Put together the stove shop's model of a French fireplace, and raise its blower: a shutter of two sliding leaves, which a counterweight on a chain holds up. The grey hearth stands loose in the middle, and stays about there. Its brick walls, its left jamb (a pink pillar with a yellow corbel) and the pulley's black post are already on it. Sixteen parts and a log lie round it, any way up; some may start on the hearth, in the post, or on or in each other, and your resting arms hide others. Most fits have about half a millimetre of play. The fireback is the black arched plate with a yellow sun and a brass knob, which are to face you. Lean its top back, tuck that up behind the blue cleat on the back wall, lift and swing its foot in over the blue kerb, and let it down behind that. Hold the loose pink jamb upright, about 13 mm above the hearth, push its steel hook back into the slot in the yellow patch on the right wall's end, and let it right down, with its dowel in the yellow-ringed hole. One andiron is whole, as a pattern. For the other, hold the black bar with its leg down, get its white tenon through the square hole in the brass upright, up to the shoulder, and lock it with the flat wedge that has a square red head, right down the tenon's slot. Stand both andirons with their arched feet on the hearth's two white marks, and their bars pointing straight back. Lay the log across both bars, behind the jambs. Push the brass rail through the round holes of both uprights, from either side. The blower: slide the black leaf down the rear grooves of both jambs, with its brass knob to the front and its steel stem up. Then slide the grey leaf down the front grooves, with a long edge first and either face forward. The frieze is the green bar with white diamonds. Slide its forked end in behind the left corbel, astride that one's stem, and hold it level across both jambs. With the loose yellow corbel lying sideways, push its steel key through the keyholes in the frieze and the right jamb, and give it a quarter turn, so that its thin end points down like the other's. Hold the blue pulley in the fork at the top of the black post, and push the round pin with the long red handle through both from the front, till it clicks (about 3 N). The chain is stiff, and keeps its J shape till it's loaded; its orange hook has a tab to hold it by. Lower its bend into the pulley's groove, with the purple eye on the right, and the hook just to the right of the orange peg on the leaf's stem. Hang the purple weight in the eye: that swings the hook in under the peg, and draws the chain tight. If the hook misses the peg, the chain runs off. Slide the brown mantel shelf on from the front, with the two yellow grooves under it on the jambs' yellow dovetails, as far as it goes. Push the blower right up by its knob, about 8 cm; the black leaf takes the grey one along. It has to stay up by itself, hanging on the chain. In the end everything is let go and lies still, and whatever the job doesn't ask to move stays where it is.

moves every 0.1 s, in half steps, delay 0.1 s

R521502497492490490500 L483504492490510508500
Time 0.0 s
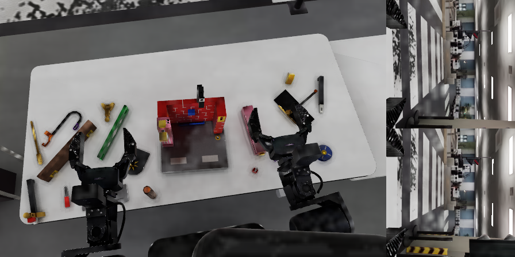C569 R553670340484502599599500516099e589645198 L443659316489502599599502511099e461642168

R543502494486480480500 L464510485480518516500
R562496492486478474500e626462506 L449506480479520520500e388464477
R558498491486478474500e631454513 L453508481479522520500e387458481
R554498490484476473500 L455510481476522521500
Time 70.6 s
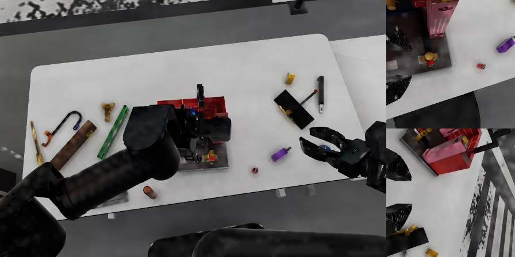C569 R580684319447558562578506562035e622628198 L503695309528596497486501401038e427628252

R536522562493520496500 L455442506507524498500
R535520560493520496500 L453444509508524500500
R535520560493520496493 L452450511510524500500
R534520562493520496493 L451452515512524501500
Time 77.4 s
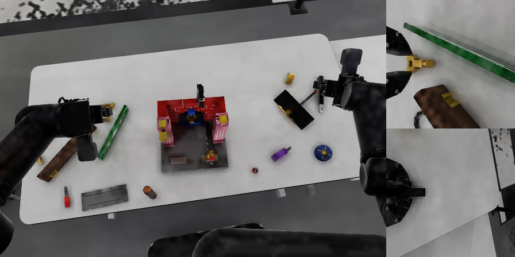C569 R620728385507581558599500488014e599634278 L421718351497588548400501492024e414613254

R510446492500506498490
R521430482499510498490
R530446462499514496490
R537464449498520493490
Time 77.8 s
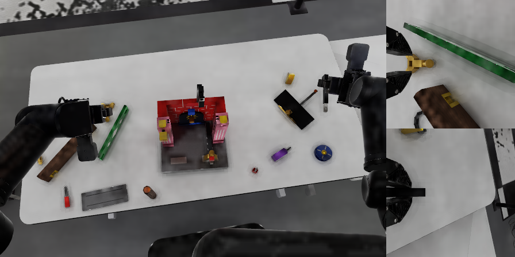C569 R621719382511582556599498484014e600638271 L421718351497588548400501492024e414613254

R530484445495518497490
R523488448500514500490
R527490441502516499490
R523498438500514498490
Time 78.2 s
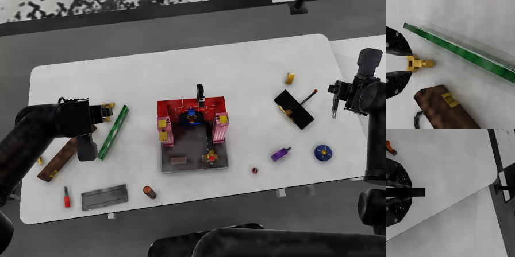C569 R627715371520583553596495472014e599644262 L421718351497588548400501492024e414613254

R519502439502512500490
R522504435503512503490
R519510437501510502490e508514440
R521510437502510500490e511510437
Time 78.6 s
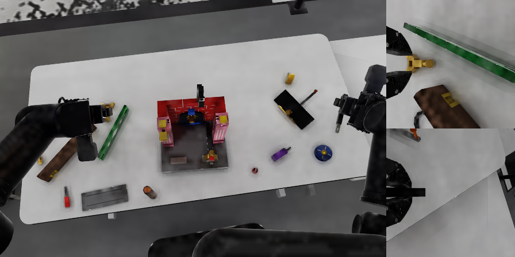C569 R630716358523583552593496464014e597649250 L421718351497588548400501492024e414613254

R526510434504510501490
R523512440503510503490
R519514447503508503490
R514510458504506501490
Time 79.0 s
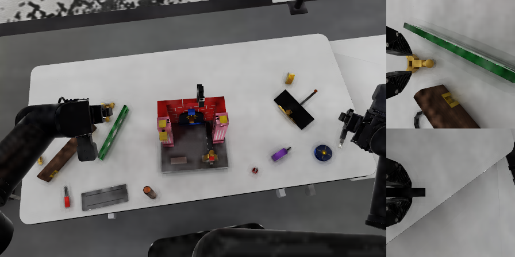C569 R634719346525582551591498459014e598651238 L421718351497588548400501492024e414613254

R514512460502506500490e515498456
R511510470e521494464
R513504480
R504508493502502500490
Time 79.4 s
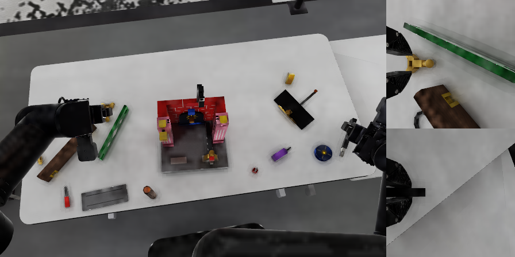C569 R636722339526582552590499456014e599651231 L421718351497588548400501492024e414613254

R502510499
R499516494e518494492
R501514494e525492492
R505512495
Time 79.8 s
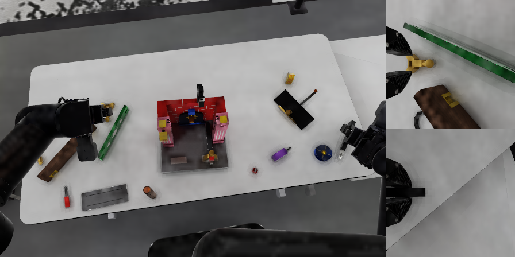C569 R636724338526581552589500455014e600650229 L421718351497588548400501492024e414613254

R503514497
R502510499
R504504499
R504498501e513496499
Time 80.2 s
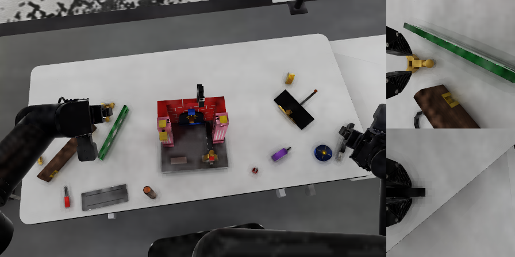C569 R636727337526581552589500455014e602650228 L421718351497588548400501492024e414613254

R503496503e513496499
R503498503
hold
R501496502
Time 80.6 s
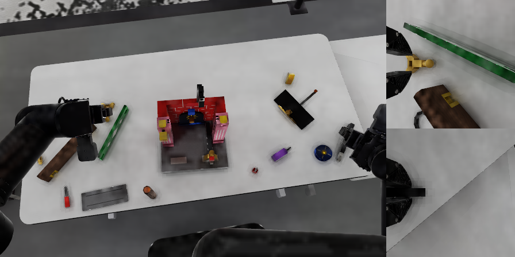C569 R636727337526581552589500455014e603649228 L421718351497588548400501492024e414613254

R503496503
R501496502
hold
hold
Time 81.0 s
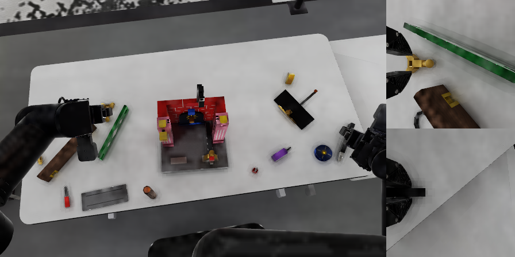C569 R637727337527581552589500455014e603649228 L421718351497588548400501492024e414613254

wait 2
R500502500
R500506500
R500508500
R500510500
R500506500e513494499
Re513494499
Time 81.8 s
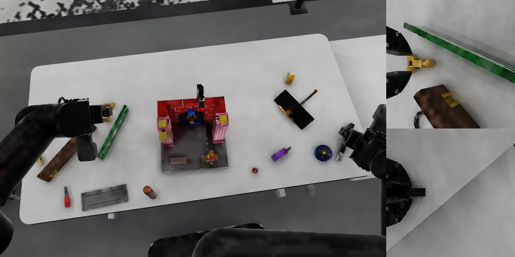C569 R637728337526581552589500455014e603649228 L421718351497588548400501492024e414613254

R501502496
R499504496
R499504498
hold
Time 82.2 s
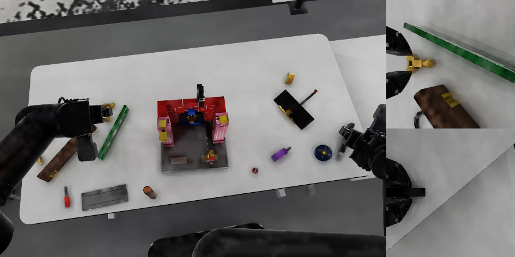C569 R637728337527581552589500455014e605648228 L421718351497588548400501492024e414613254

hold
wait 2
R500500500500500500514
R500500500500500500513
R500500500500500500511
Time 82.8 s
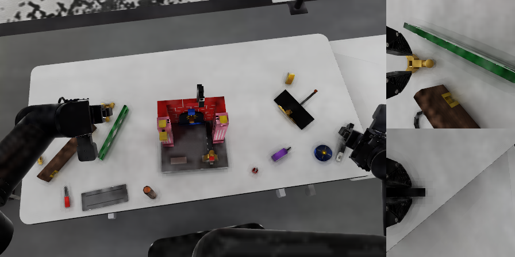C569 R637728337527581552589500455018e605648228 L421718351497588548400501492024e414613254

R500500500500500500505
hold
hold
hold
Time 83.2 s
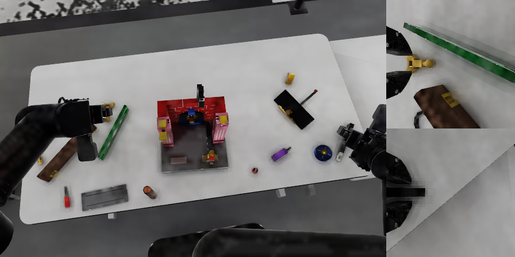C569 R637728337527581552589500455026e605648228 L421718351497588548400501492024e414613254

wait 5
R495470488
R489438477
R489410471500500502500
R490400467
R504424483491496512500e535486508
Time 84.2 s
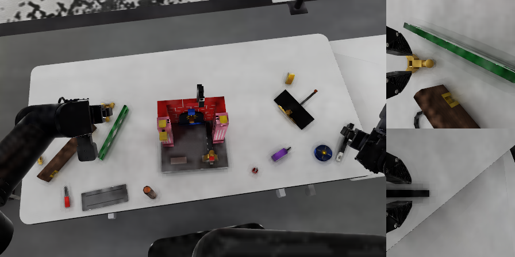C569 R634716332525582551589500455026e606648224 L421718351497588548400501492024e414613254

R517456498482492522500e563476554
R535476510473492516505
R520494511469492511505
R504504515467496510505
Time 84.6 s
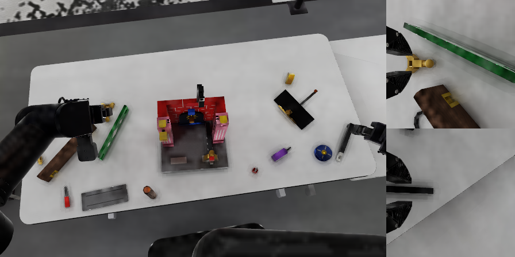C569 R636709330513592538592504460028e614644234 L421718351497588548400501492024e414613254

R502508517465500508500e529460612
R493516521475502508500e531460577
R502524511485506504500
R493524504488506505500
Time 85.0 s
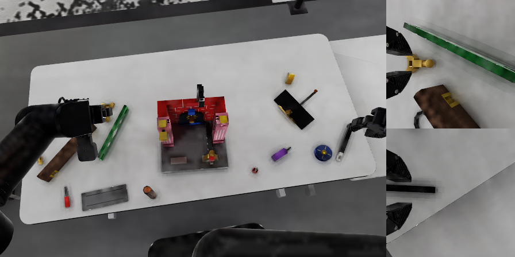C569 R636712332508598518591500459032e618638253 L421718351497588548400501492024e414613254

R496516507493504504500
R500512508495504503500e521478515
R501512506494504501500e524476512
R502516499492502500500
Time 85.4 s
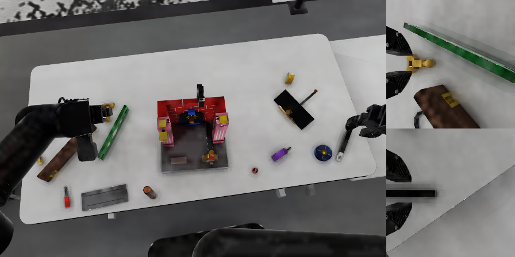C569 R635715334505599513590501456032e619635258 L421718351497588548400501492024e414613254

R495516503493502502500
R501506506
R501500504e514486503
Re515490499
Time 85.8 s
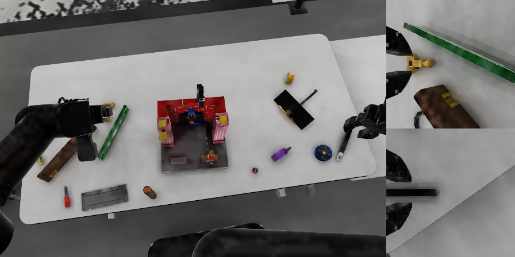C569 R635717334504599509589501454032e621633260 L421718351497588548400501492024e414613254

R505502495
hold
hold
hold
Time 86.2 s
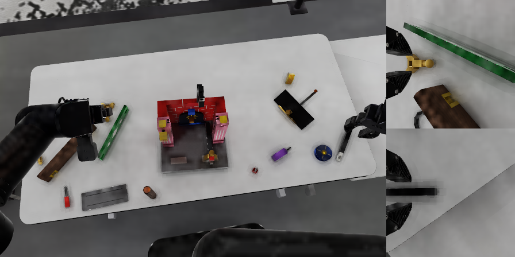C569 R635718334505599509589500455032e622632260 L421718351497588548400501492024e414613254

hold
R500518502
R501532504
R503534503
R503518503
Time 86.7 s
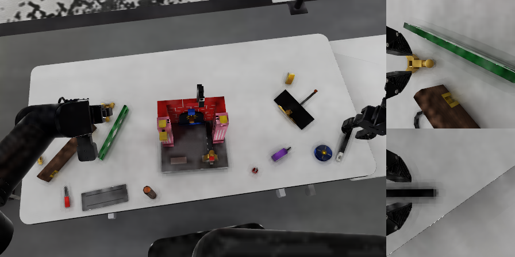C569 R635722334504600509589501455032e622631261 L421718351497588548400501492024e414613254

R503514503
R503516503e511486507
R501516502e511486507
R507518498
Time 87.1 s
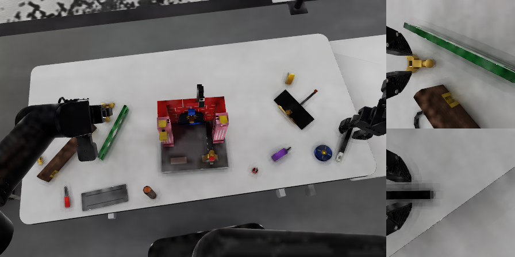C569 R635725335504599509589501454032e622630262 L421718351497588548400501492024e414613254

R502512499
R504508501
R503510503
R503512503
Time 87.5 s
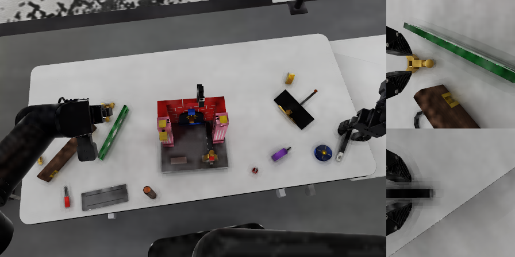C569 R635728335504600509589500455032e623630263 L421718351497588548400501492024e414613254

R501506502500500500468
R502502500500500500468
R502500500500500500478
R502500500500500500487
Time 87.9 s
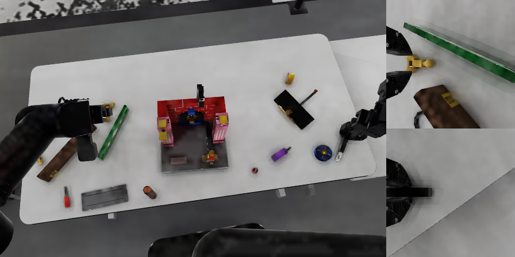C569 R635729335504600509589500454014e622629264 L421718351497588548400501492024e414613254

R502500500500500500487
R502500500500500498487
hold
hold
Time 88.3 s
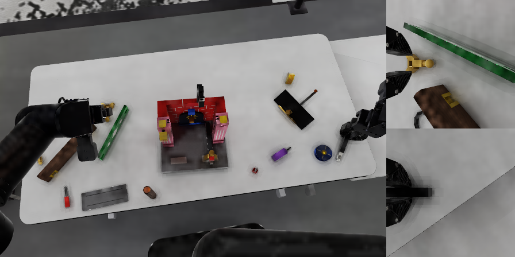C569 R635729335505600509589500455014e622629264 L421718351497588548400501492024e414613254

hold
hold
L501516504
L500530508
L501536506
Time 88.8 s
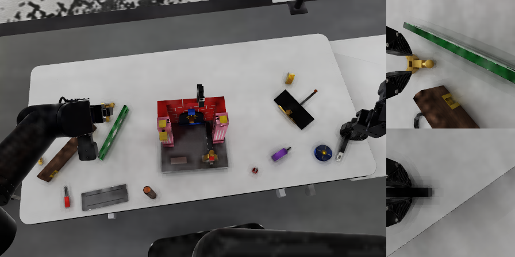C569 R636729335505600509589500455014e622629263 L421720352497588548400501492024e415614255

L495522503
L495518503500500502500
L495516503
L500518502
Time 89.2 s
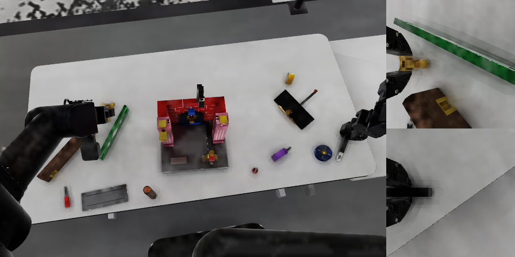C569 R636729335505599509589500454014e622629263 L421724353497588548400500492024e419616258

L498516501
L498510501
L498510501
L497512503
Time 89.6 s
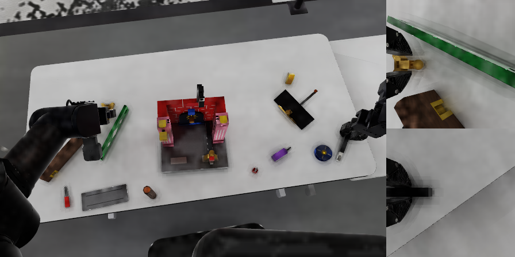C569 R636729335505599509589500454014e622629263 L421727353497588548400500492024e422617259

L500512502
L496508499500498502476
L498502500500500502476
L500500500500500500484
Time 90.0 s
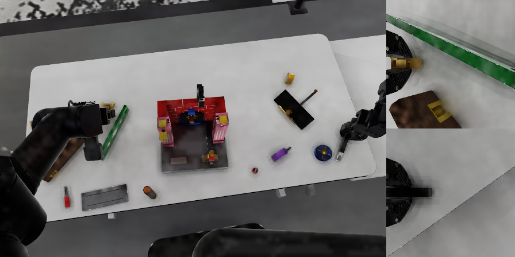C569 R635729335505599509589500454014e622629263 L421729354496588548400500492015e424618260

L500500500500500500486
L500500500500500500486
L500500500500500500486
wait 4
R500480500 L500482500
R500460500 L500462500
R489440503507506506490 L509430504501498494490
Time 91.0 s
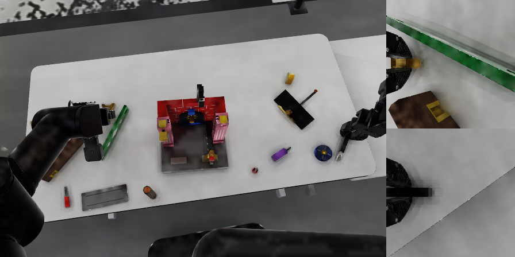C569 R635727335505600509589500454014e623630262 L421727353496588547400499492014e422617259

R479430503512514509490 L523408508505498487490
R471448499514518512490 L536412505506500483490
R470466497514518512490 L541426500507498481490
R472474497514518512490e495524445 L544434496505498479490
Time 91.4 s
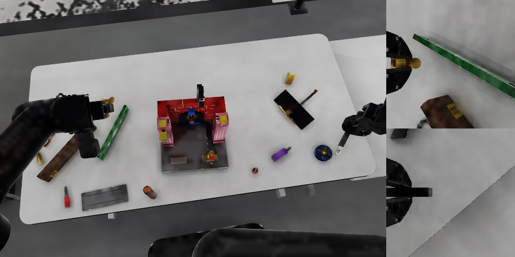C569 R629715335499599516584510446014e622634253 L426713352503588548401509490014e412611253

R471474499516518512490e493522445 L544438490505498479490
R472476495514518510490 L544442482505498481490
R466476494514518512490 L544446480507498481490
R466472498516516512490 L547448476507498481490
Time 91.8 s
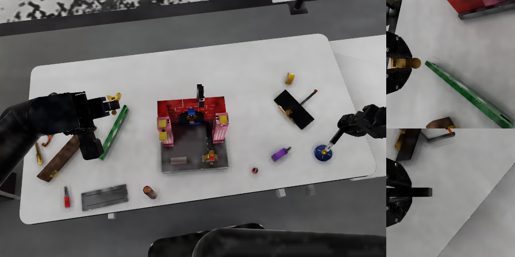C569 R622710335493596527574523437014e619640243 L435701349515585551404524489014e405608246

R466472498516516512490 L548450472505496481490
R464472495516516512490 L548452470505498481490
R462472495518516512490 L549452469505498481490
R460470495518516511490 L549454467505498481490
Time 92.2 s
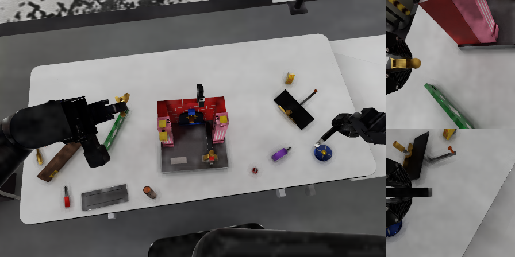C569 R614704335488591539564537433014e611645233 L445692342526580554408538488014e400607238

R462470495518514511490 L549456467505498481490
R460470496518514512490e477504443 L550460465505498481490
R462472495518514512490e484498439 L552460465505498481490
R455476489516512510490 L552460463505498481490
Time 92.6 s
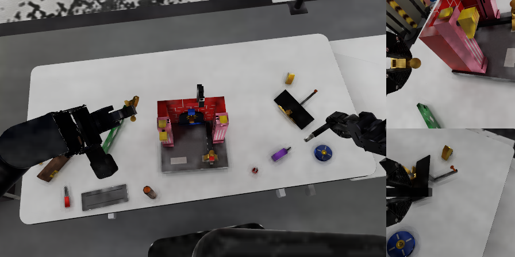C569 R606698335485584552552552432014e603648223 L455684335536574556415551487014e397605230

R455478489516512512490 L554460466505496481490e491502461
R456474494520512513490e477492441 L555462466505496481490e492504463
R463474493518514511490e490486438 L556462464505498481490
R458482486516510510490 L555464466505498481490
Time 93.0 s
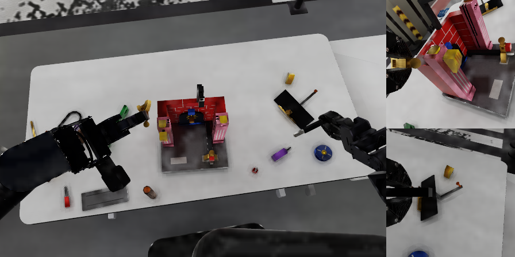C569 R598692334483574565539565435014e596648211 L466676328545567559423563486014e395605223

R453478489518510512490 L559464469505498479490
R459478490518512512490 L559464469505498479490
R460476495518512512490e489480450 L558468471505498481490
R461480493518512512490e508474449 L562470472505498481490
